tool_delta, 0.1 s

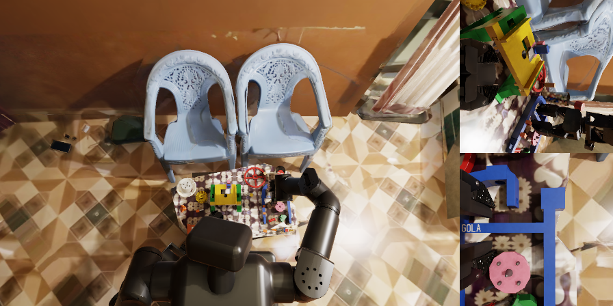R 231 1388 370, 1 100 0, 1 0 -100, 35. L -70 1324 259, 61 35 72, 77 -1 -64, 0. Camera 1405, -1 90 43, 100 1 0

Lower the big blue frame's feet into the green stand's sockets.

R498498502500500500465 L500500500500500500500
